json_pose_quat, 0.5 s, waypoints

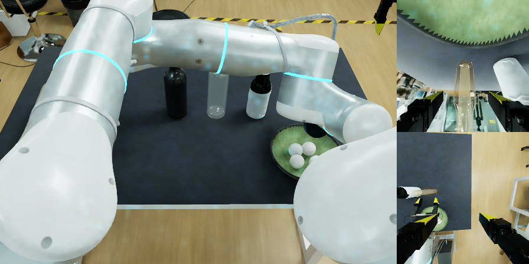R 774 -492 332, 0 0 -100, -1 -100 0, 81. L 778 -318 107, 82 0 -57, 0 100 0, 81. Camera 44 17 789, 66 -2 -75, -1 -100 1
{"right": {"position": [0.774, -0.492, 0.332], "rotation": [0.002, -1.000, 0.006, 0.000], "gripper": 0.081}, "left": {"position": [0.778, -0.318, 0.107], "rotation": [0.461, -0.002, 0.887, 0.000], "gripper": 0.081}}

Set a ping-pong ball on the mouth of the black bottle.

{"right": {"gripper": 0.082}, "left": {"position": [0.737, -0.224, 0.267], "rotation": [0.396, -0.017, 0.918, 0.009], "gripper": 0.082}}
